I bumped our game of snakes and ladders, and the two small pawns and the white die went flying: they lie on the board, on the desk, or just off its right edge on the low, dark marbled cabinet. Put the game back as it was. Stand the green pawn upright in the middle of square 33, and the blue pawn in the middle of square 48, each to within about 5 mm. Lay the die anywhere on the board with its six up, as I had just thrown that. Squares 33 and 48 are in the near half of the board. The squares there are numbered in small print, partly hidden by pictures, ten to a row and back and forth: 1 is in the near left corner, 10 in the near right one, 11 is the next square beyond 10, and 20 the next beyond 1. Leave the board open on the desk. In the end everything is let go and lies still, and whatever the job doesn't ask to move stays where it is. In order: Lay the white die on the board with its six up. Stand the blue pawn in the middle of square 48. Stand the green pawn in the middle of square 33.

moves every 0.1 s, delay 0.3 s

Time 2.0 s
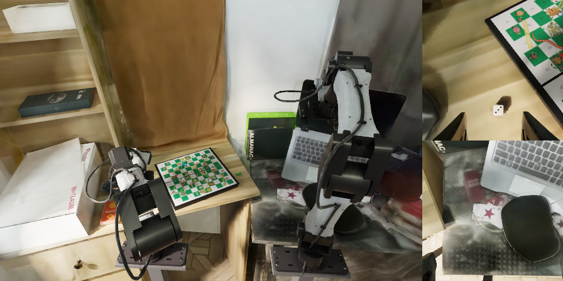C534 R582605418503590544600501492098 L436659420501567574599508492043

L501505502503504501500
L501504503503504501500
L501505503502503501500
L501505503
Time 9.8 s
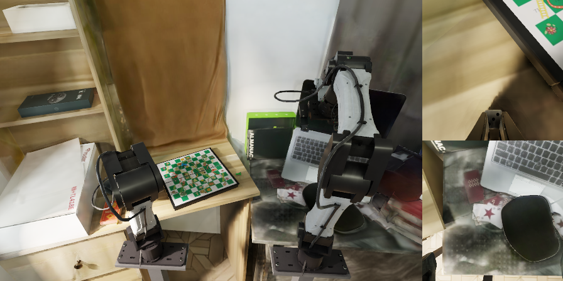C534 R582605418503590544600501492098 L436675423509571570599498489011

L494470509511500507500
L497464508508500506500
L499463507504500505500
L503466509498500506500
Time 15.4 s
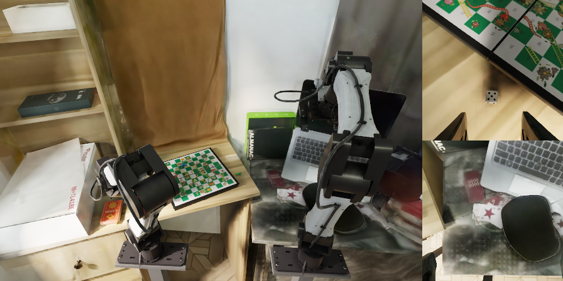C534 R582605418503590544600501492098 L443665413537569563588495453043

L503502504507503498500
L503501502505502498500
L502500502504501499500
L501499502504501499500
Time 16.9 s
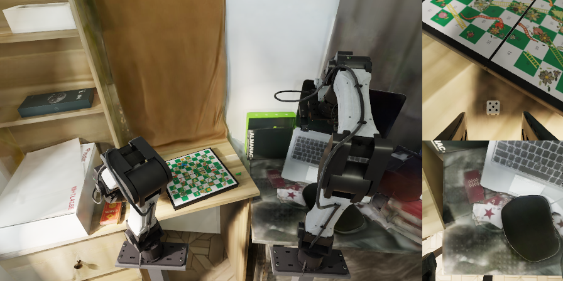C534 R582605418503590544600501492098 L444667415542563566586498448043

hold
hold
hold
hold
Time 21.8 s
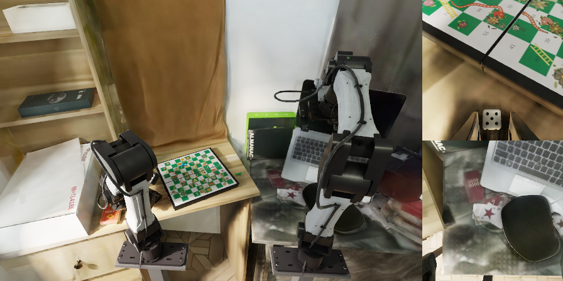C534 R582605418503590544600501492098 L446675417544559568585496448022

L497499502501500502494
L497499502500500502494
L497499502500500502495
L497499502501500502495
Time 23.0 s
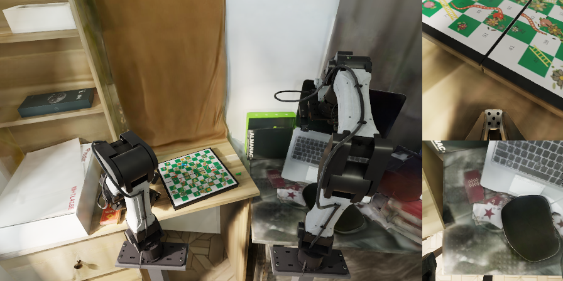C534 R582605418503590544600501492098 L446673418543558569585499448012

L498467511498500514500
L501477511492499515500
L503490511486498516500
L502496510483496518500
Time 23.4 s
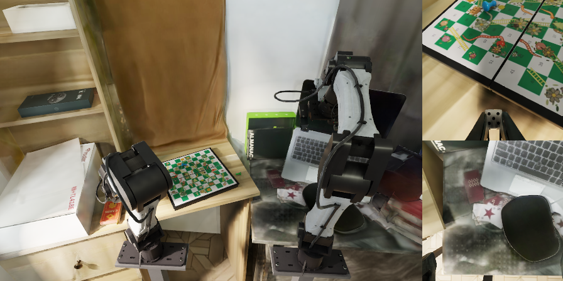C534 R582605418503590544600501492098 L446662420540559571583510445012

L500498511481494519500
L499499511481493520500
L498499511481493520500
L498499511482493521500
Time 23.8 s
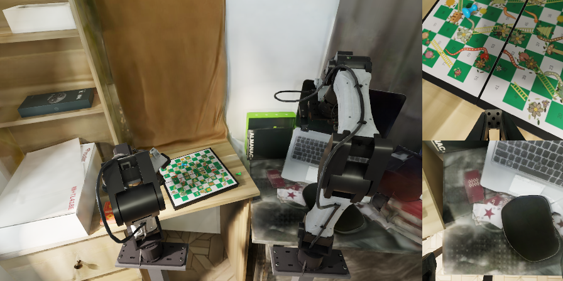C534 R582605418503590544600501492098 L453661421535575555577510437012

L498497513483493521500
L499497514484494521500
L500496514484494520500
L502496515485495520500
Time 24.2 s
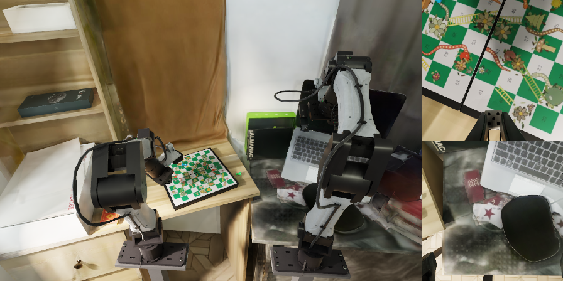C534 R582605418503590544600501492098 L458662422522592533574507433012

L503495516486495520500
L505495516486496519500
L505496516486496519500
L506496517486497519500
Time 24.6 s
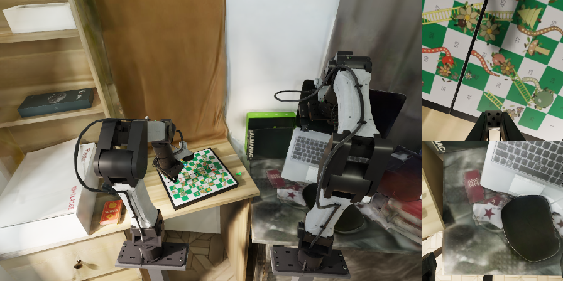C534 R582605418503590544600501492098 L463662423505599509572503431012

L506498516487498518500
L506498516490499516500
L502498514495499512500
L500500512497499510500
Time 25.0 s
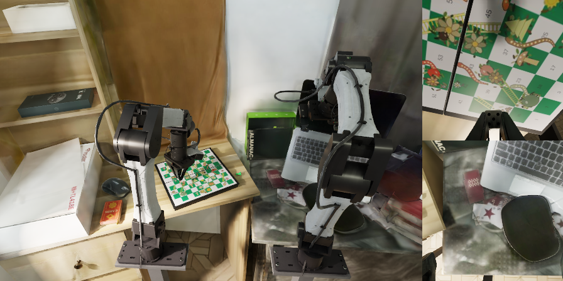C534 R582605418503590544600501492098 L468662425488598486572499430012

L499502510496499509500
L499504509496500509500
L498506508497500508500
L496506506498500507500
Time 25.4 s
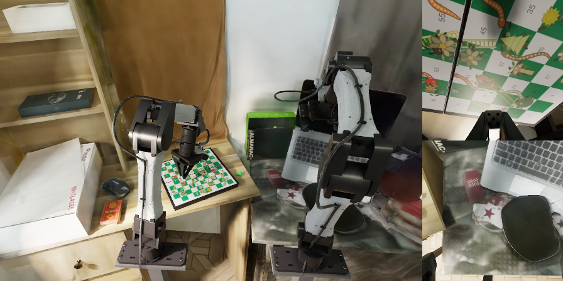C534 R582605418503590544600501492098 L470662427480595476572498431012

L495504506499501505500
L495503506500501505500
L495501506501501504500
L495500506502501504500
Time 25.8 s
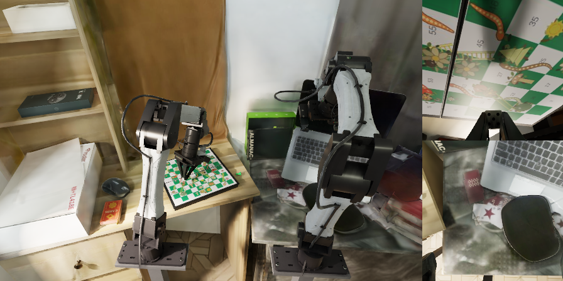C534 R582605418503590544600501492098 L471664427476592470573496431012

L495499506502501504500
L495499506502501504500
L495499506502501504500
L495499506502501504500
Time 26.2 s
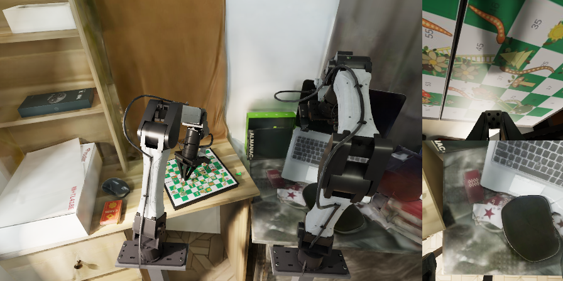C534 R582605418503590544600501492098 L471665427476592469573496432012

L495499506502501504500
L496500505501501503500
L497500503
L498500501
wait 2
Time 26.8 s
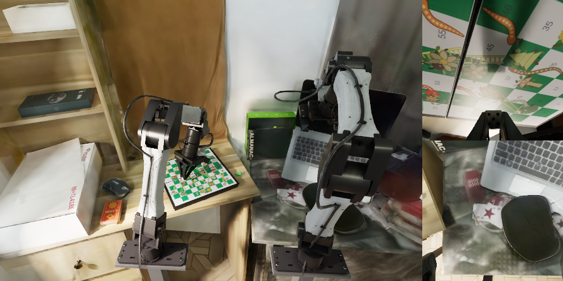C534 R582605418503590544600501492098 L470665428473592471572499431011

hold
L500503499499500501500
L500506499498500502500
L500507498498500502500
L501507498497500502500
L501507498497500502500
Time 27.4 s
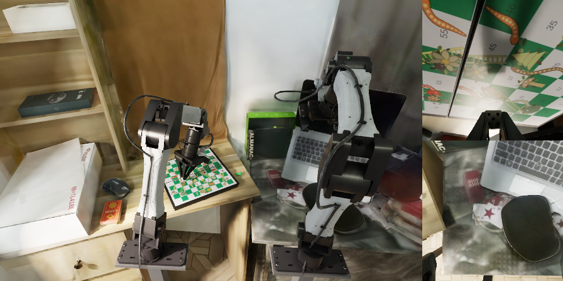C534 R582605418503590544600501492098 L470665428472591470572499431011

L501508498497500503500
L500507498498499502500
L500505498498499502500
L500502499
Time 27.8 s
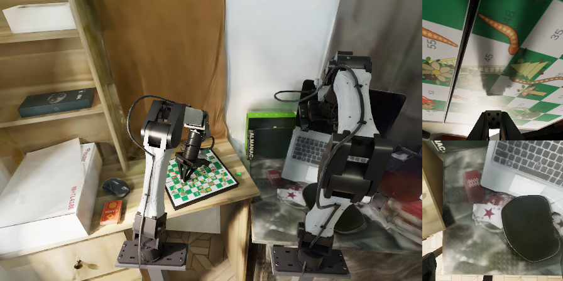C534 R582605418503590544600501492098 L470668427470590467572498431011

hold
hold
hold
hold
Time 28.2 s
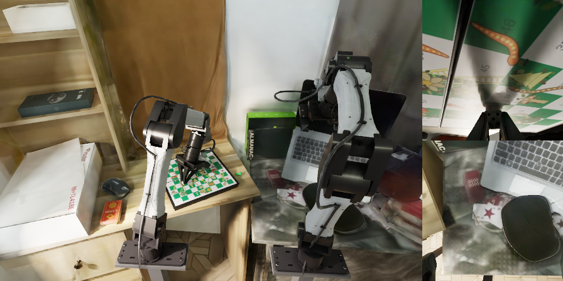C534 R582605418503590544600501492098 L470669427469588465573498431011

L500501500500500500532
L500501500500500500532
L500500500500500500516
hold
hold
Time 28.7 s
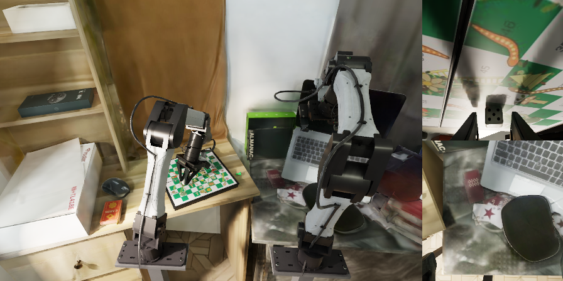C534 R582605418503590544600501492098 L470669427469588465573499432042

hold
L500497501502500499500
L501493502503500499500
L501481504506500498500
L502470506509501497500
L502461511511504496500
L502456517511507496500
L500467523509514497500
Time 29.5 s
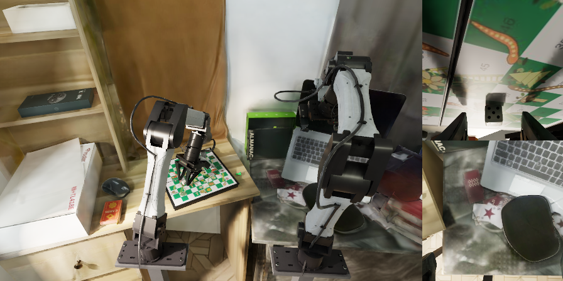C534 R582605418503590544600501492098 L470667427469589465573499431043

L499479527506519498500
L497488529504524499500
L496493532502526500500
L495500532500527502500
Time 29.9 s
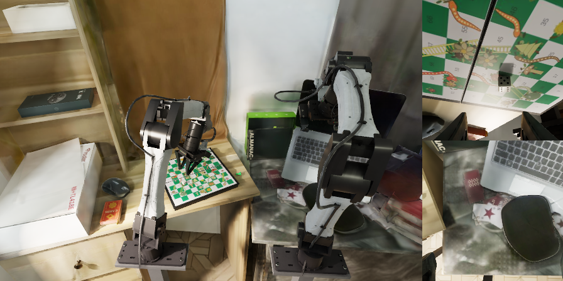C534 R582605418503590544600501492098 L470658434469592477567504426043

L495502532500528502500
L495501523500521502500
L495500522500519501500
L495500522501517501500
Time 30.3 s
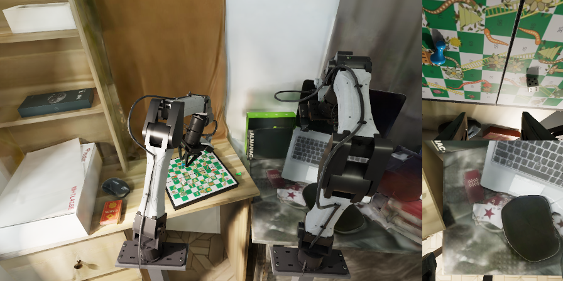C534 R582605418503590544600501492098 L470656443464592486547505412043

L496502522501516501500
L496503518500514501500
L496505516499511501500
L496506514499509500500
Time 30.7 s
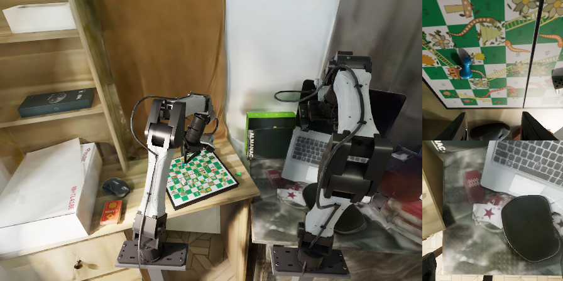C534 R582605418503590544600501492098 L470656449461592493531506405043

L496505512500507500500
L496506510500505500500
L496507509500504500500
L496506507
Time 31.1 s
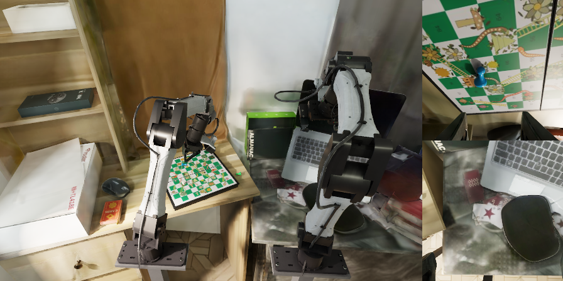C534 R582605418503590544600501492098 L470658452460592495521504402043

L496505506
L495504505500501500500
L495503505
L496503505
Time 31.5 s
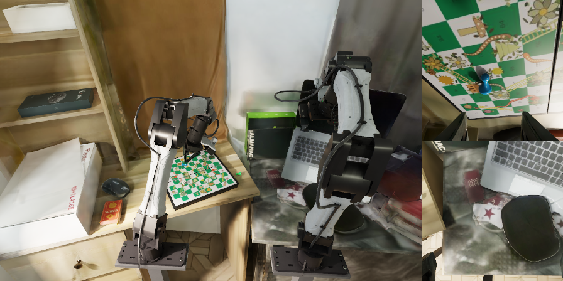C534 R582605418503590544600501492098 L470659453460591496518504402043

L496502505
L496501504
L496500504
L496500504
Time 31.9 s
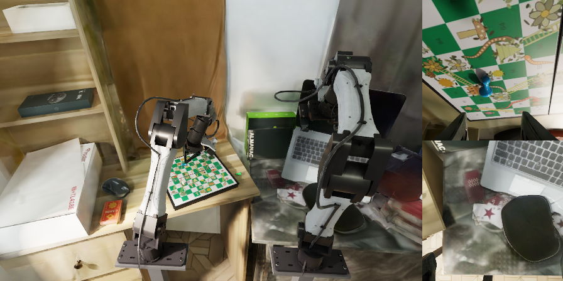C534 R582605418503590544600501492098 L470660453459591496518503402043

L496500504
L496500504
L496500504
L496500504
L497500503
L498500502
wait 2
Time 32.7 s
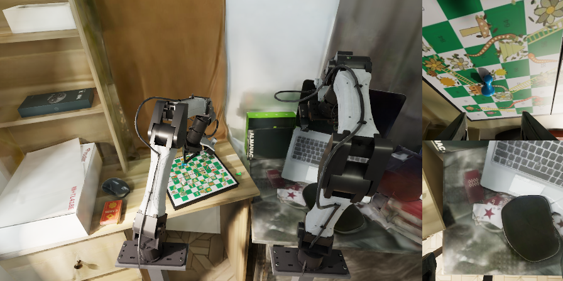C534 R582605418503590544600501492098 L469660454459591496518504402043

hold
L500505501499500500500
L499510501498500501500
L499516501497501501500
L498518501496501502500
L498516499496501502500
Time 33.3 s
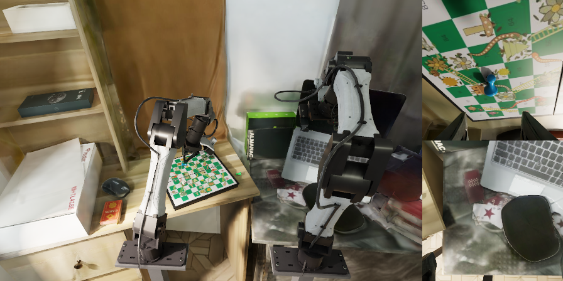C534 R582605418503590544600501492098 L469661454459591496518503402043

L498513499497501502500
L499510499498501501500
L498510499497501501500
L498512498496501501500
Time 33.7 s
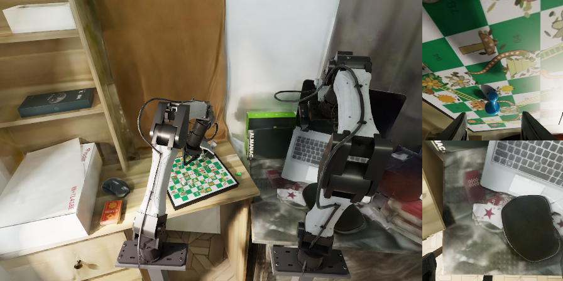C534 R582605418503590544600501492098 L469666455458591494517501401043

L498511497496500501500
L499509498498500501495
L499507499498500501495
L499505499499500501494
